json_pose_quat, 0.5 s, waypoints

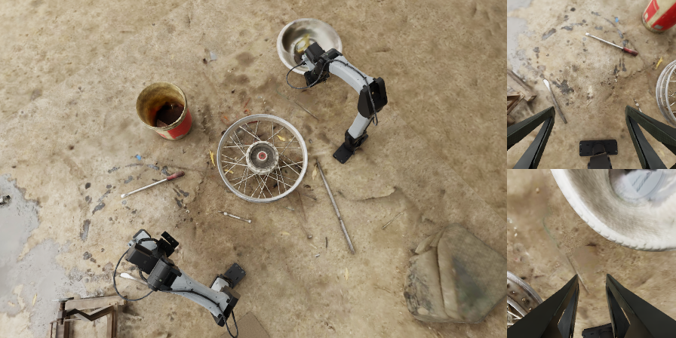R 334 -505 133, 17 -4 -98, -35 -94 -3, 40. L 274 478 311, 49 -2 -87, -1 -100 2, 98. Camera 9 249 1465, 17 -18 -97, -73 -68 0
{"right": {"position": [0.334, -0.505, 0.133], "rotation": [0.003, 0.980, -0.177, 0.088], "gripper": 0.040}, "left": {"position": [0.274, 0.478, 0.311], "rotation": [0.010, 0.967, -0.004, 0.254], "gripper": 0.098}}

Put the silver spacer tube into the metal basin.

{"right": {"position": [0.196, -0.364, 0.100], "rotation": [-0.020, 0.984, -0.164, 0.070]}}
